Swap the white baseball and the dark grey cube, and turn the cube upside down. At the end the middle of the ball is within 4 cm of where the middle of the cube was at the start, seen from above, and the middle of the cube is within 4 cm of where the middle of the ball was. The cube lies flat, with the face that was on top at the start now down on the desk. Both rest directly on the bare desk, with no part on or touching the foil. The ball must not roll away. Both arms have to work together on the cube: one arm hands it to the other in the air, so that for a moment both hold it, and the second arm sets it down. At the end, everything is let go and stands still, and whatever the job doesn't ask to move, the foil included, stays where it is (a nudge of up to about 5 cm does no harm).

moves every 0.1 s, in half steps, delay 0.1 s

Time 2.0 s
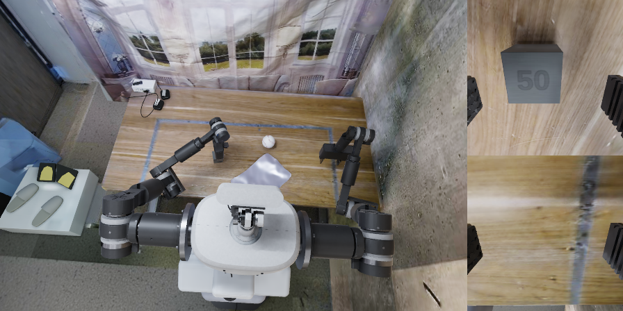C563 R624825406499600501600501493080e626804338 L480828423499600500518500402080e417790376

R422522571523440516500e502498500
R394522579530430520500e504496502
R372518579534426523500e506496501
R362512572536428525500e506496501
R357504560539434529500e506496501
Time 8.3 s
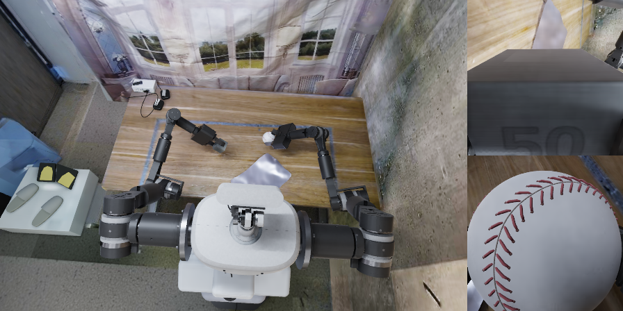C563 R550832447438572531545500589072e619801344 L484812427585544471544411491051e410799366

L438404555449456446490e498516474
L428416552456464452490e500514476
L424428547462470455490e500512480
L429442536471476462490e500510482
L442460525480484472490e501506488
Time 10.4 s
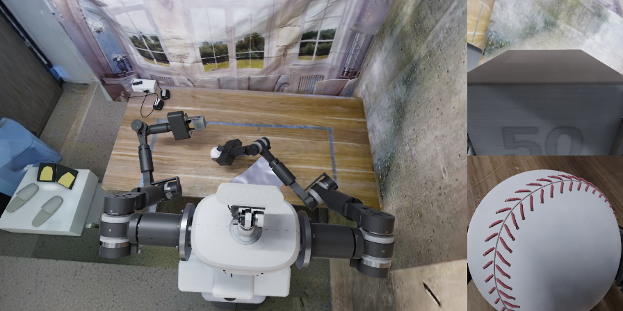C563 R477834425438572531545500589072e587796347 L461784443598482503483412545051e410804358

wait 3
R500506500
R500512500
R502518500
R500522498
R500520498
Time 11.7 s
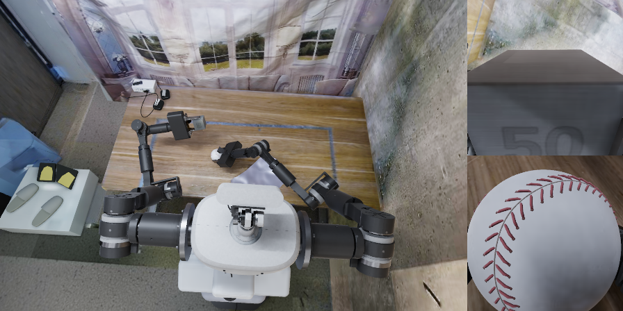C563 R478841426438572531545499589074e589796348 L461784443598482503483412545051e410804358

hold
hold
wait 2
R500492500
R500486500
R500480500
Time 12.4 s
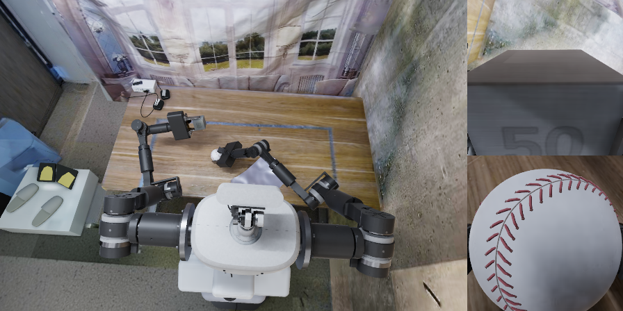C563 R478840425438572531545501589080e589796348 L461784443598482503483412545051e410804358

R500478500
R500476502e513490515
R500476502e513488517
R502476502
R500476502
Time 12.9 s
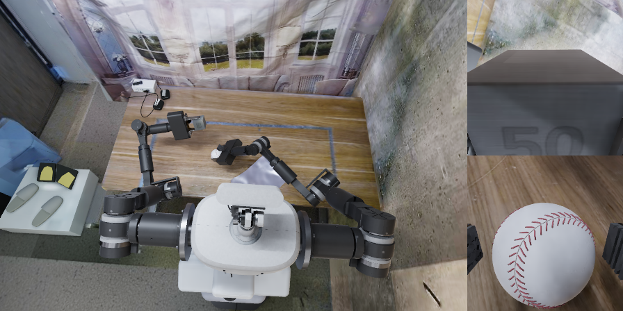C563 R478834425438572531546500589080e590794350 L461784443598482503483412545051e410804358

R500478502
R500482500
R500490500
Re507494507
Re506496505
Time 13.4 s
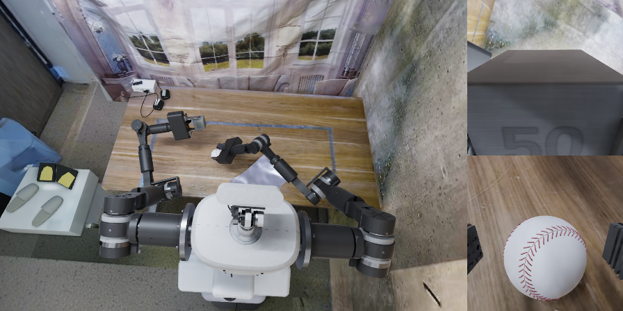C563 R477830425438572531545500589080e590793352 L461784443598482503483412545051e410804358

hold
hold
R502498506498500502500e498498502
R508486519492498505500e493492507
R517470535483498507500e483484513
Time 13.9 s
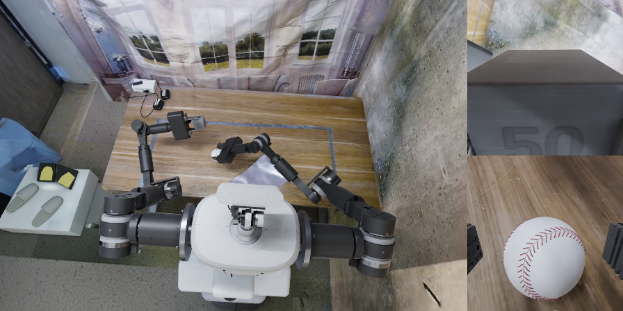C563 R478829426437572530545502589080e590792353 L461784443598482503483412545051e410804358

R518448547477496516500e476476522
R516426551474492526500e472470524
R516406549473490536500e470466527
R516384545478488546500e472464528
R517370541484486554500e474464526
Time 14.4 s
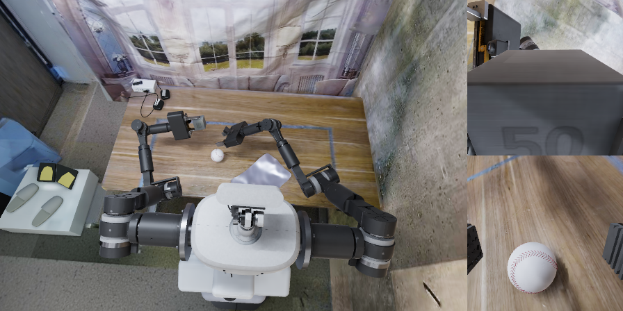C563 R483811437420560508532531590080e585785358 L461784443598482503483412545051e410804358

R521368536489488555500e476464526
R523378530494492551500e480468522
R522404524499494540500e485476515
R515442515500498524500e491484511
R507476507499500508500e496494504
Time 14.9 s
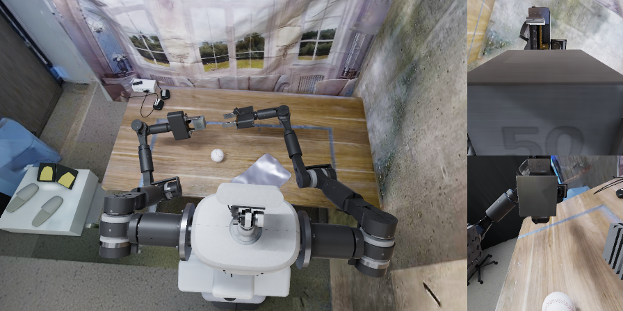C563 R488782444402521497506544589080e580778364 L461784443598482503483412545051e410804358

hold
hold
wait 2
L567494508e536496503
L690472514e604488501
L715456504e620484500
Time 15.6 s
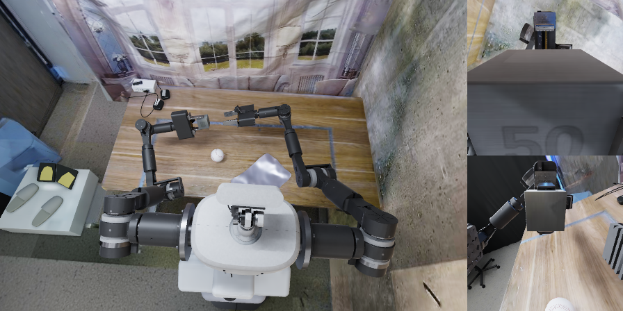C563 R489780445402518497505545589080e579777364 L472784445598483505483413545051e414803358

L614468492e564488501
L528488496
hold
hold
hold
R500500500500500500460
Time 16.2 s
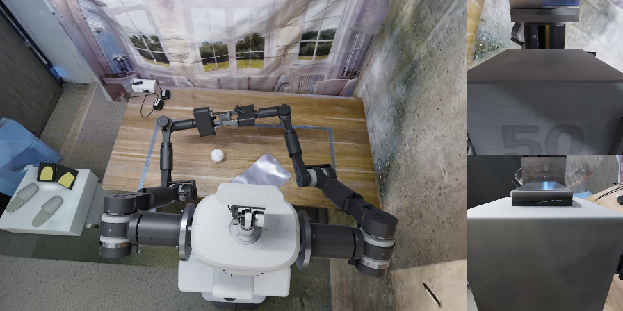C563 R489780445402518497505545589080e579777364 L493779445598482503482413545051e427802358

R500502500500500500460
R500500500500500500477
R500500500500500500489
R500500500500500500489
R500500500500500500489
L500500500500500500530
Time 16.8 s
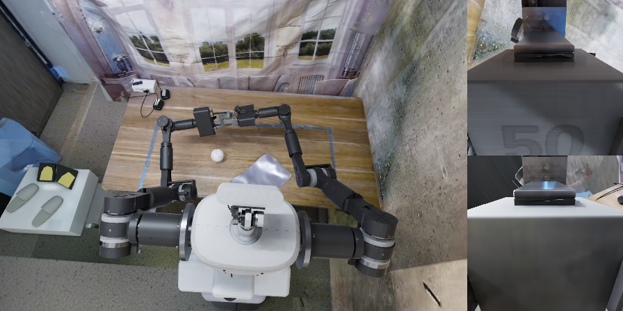C563 R489780445402518496505545589051e579777364 L493779445598482504482413545051e427802358

L500500498500500500530
L500500500500500500516
hold
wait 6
L450512498e472504502
L355530496e420510505
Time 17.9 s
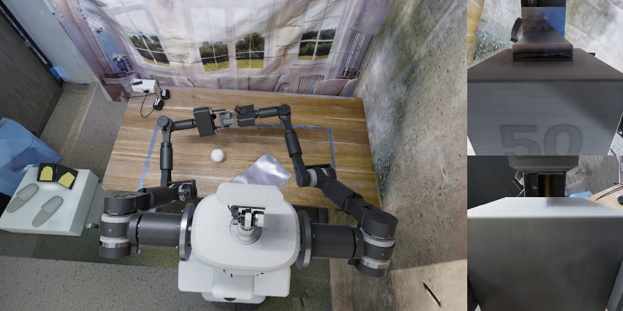C563 R489780445402518496505545589051e579777364 L491779445598482503482413545080e426802358

L333530498e408510506
L412516501e448504502
L478506502
hold
hold
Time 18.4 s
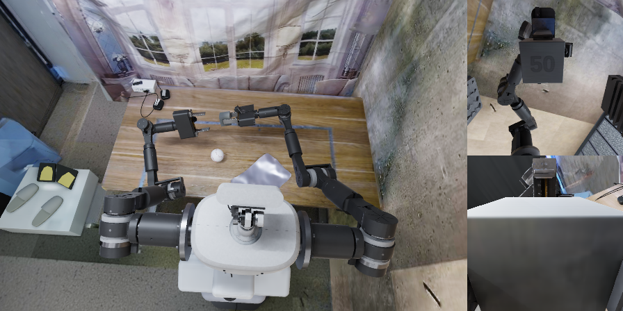C563 R489780445402518496505545589051e580777365 L468783444598482504482412545080e414803358

hold
R499516494501498492490e504498502
R502560478507490469490e515492511
R519616466513480441490e530480520
R559660467517476416490e545470528
R617674484522478404490e555466531
R675668507523482396490e561464531
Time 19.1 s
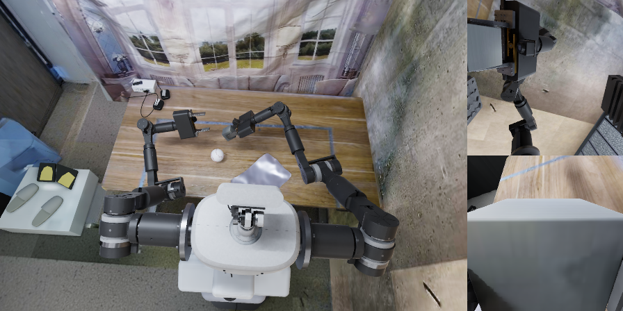C563 R497808438424564487511531594051e586773368 L468783444598482504482412545080e414803358

R715638530523486396490e559460531
R723590545522490408490e555460528
R692546544518496428490e548468520
R621516530511498459490e531480511
R547504514505498486490e512492505
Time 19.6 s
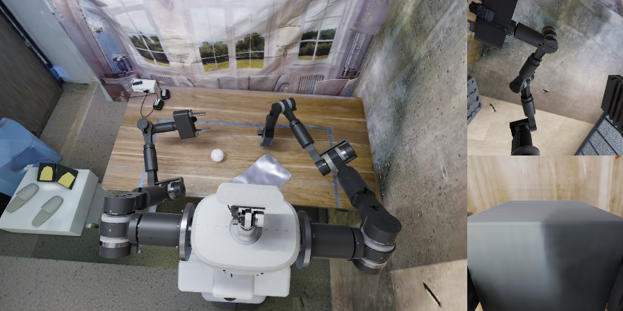C563 R548835445495600499516502599051e599764375 L468783444598482504482412545080e414803358

R510500503
hold
hold
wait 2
R500508500
R498516500
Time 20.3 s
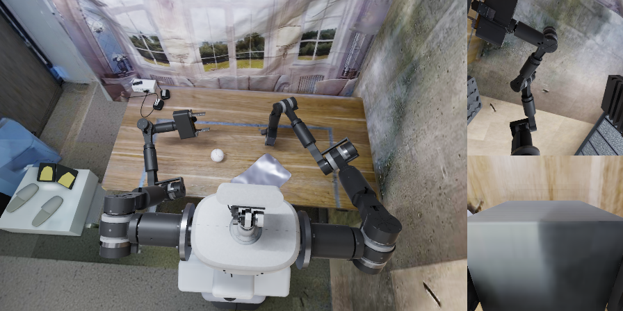C563 R551836446499600500515500599051e600763375 L468783444598482504482412545080e414803358

R500522500
R500526498
R500524498
R500520498
R500514498
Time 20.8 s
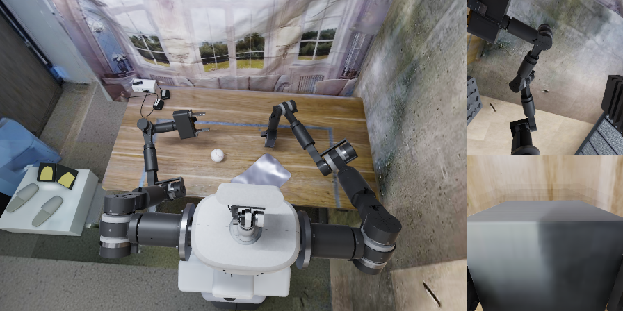C563 R552841446500600500515500599051e600765375 L468783444598482504482412545080e414803358

R500512498
R500506500500500500518
R500502500500500500518
R500500500500500500507
hold
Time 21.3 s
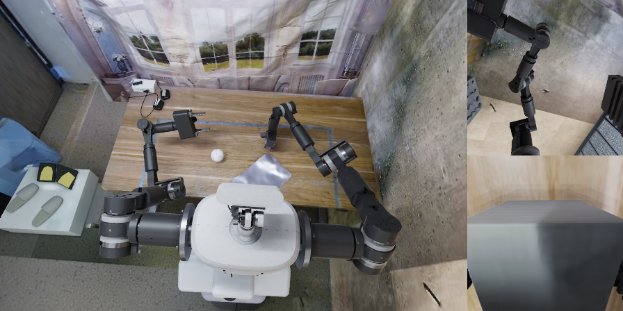C563 R552843446500600500515500599069e599765374 L468783444598482504482412545080e414803358

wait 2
R500494500
R500488500
R500484500
R500480500
R500482502
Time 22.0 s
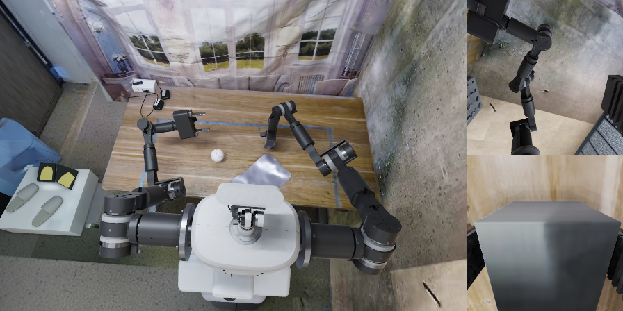C563 R551841446500600500515500599069e599765374 L468783444598482504482412545080e414803358

R500484502
R500480500500500500512
R500476502500500500512
R500474502
R500474502
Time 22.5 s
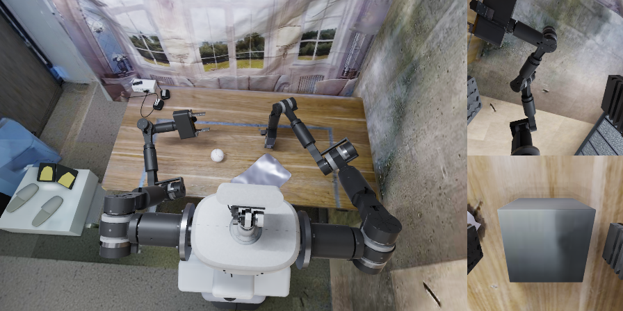C563 R551836446500600500515500599080e600763375 L468783444598482504482412545080e414803358

R500474502
R500472502
R500484502
R500496502
hold
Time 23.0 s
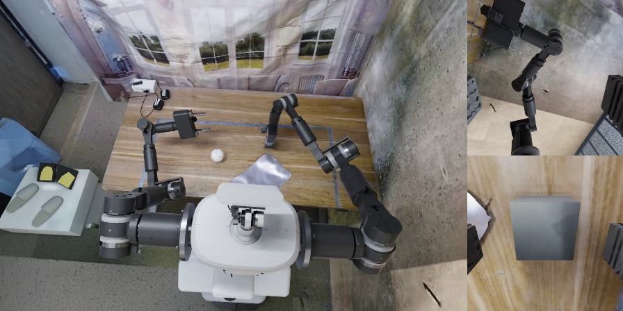C563 R551830446500600500515500599080e601762376 L468783444598482504482412545080e414803358

hold
hold
hold
hold
hold
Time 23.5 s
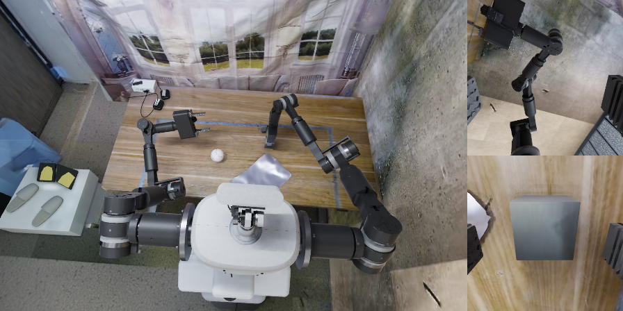C563 R551830446500600500515500599080e601762376 L468783444598482504482412545080e414803358

hold
hold
hold
hold
hold
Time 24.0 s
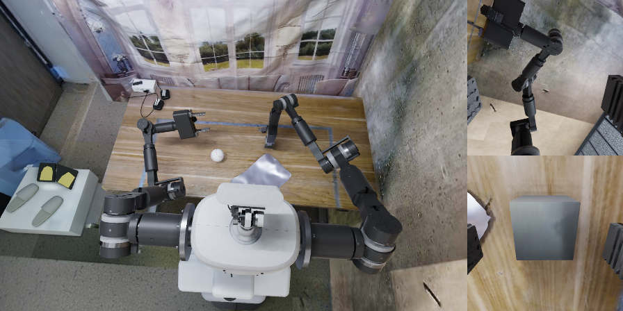C563 R551830446500600500515500599080e601762376 L468783444598482504482412545080e414803358

hold
hold
hold
hold
hold
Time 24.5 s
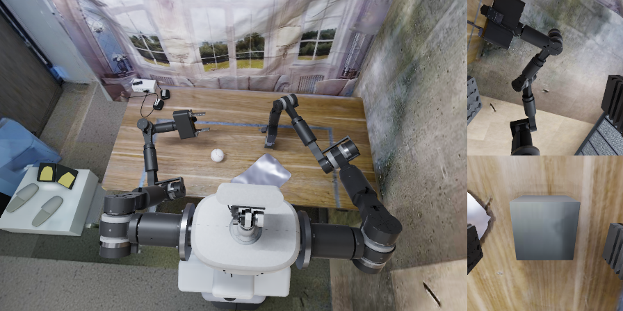C563 R551830446500600500515500599080e601762376 L468783444598482504482412545080e414803358

done
